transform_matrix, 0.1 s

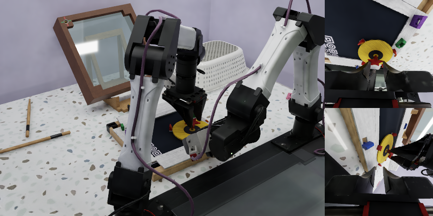R 105 -34 61, 80 2 -60, 60 0 80, 26. L 198 -33 68, 6 0 -100, 27 -96 2, 40. Camera -515 570 654, 71 -49 -51, -57 -82 0
right matrix: -0.016 0.597 0.802 0.105 1.000 0.005 0.016 -0.034 0.006 0.802 -0.597 0.061; gripper: 0.026
left matrix: 0.962 0.268 0.057 0.198 0.268 -0.963 -0.001 -0.033 0.055 0.017 -0.998 0.068; gripper: 0.040

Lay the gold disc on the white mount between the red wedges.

left matrix: 0.963 0.263 0.052 0.196 0.264 -0.965 -0.006 -0.031 0.049 0.019 -0.999 0.067; gripper: 0.000
